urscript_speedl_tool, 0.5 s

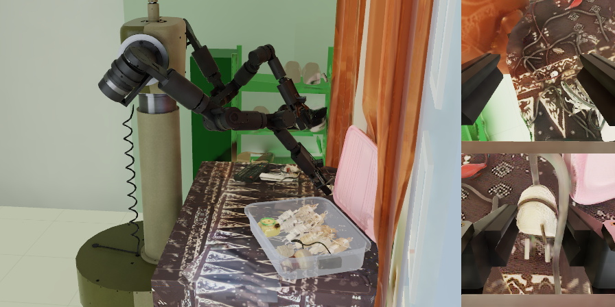R 360 830 1896, 62 78 6, -9 16 -98, 34. L 309 669 2161, 46 86 -21, -43 0 -90, 65. Base. Camera 864, 0 34 94, 100 0 0

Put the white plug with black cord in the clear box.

speedl(in_tool([0.074, -0.027, -0.205, 0.01, -0.08, 0.00]), a=5) # right
rq_move(174) # right
speedl(in_tool([0.000, 0.000, 0.000, 0.00, 0.00, 0.00]), a=5) # left
rq_move(38) # left
set_base([0.000, 0.000, 0.000])
